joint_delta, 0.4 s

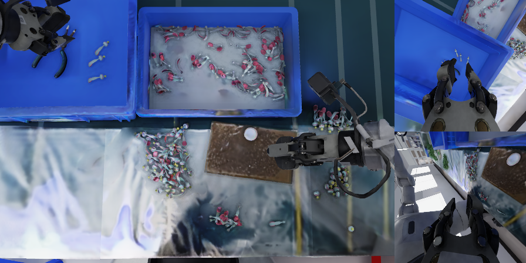R joints -58 -19 46 -111 41 8 55, 313 -136 190, 0 87 -50, -1 -50 -87, 25. L joints 10 -36 -12 -76 16 -41 -46, 531 251 193, 26 -48 -84, -88 -47 -1, 20. Camera 236 2 898, 16 0 -99, 1 -100 0

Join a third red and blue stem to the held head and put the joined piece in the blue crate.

R500500500500500500500501 L516500476500504498487501
